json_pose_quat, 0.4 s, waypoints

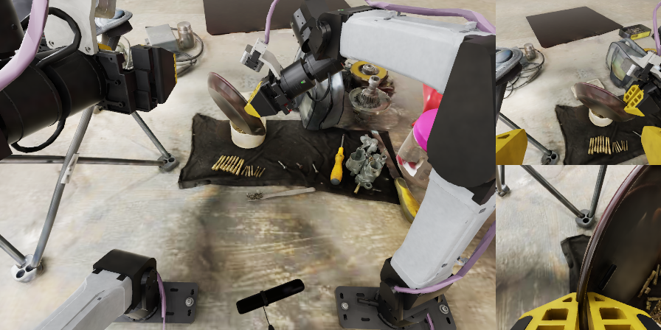R 331 35 198, -3 79 -61, 97 -12 -20, 4. L 207 181 380, 92 -23 -32, -25 -97 0, 79. Camera -106 25 567, 61 3 -79, 3 -100 -1
{"right": {"position": [0.331, 0.035, 0.198], "rotation": [0.356, -0.700, -0.561, -0.263], "gripper": 0.004}, "left": {"position": [0.207, 0.181, 0.380], "rotation": [0.072, 0.805, -0.101, 0.580], "gripper": 0.079}}

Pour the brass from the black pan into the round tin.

{"right": {"position": [0.349, 0.022, 0.224], "rotation": [0.482, -0.657, -0.512, -0.272], "gripper": 0.000}, "left": {"position": [0.208, 0.181, 0.379], "gripper": 0.080}}
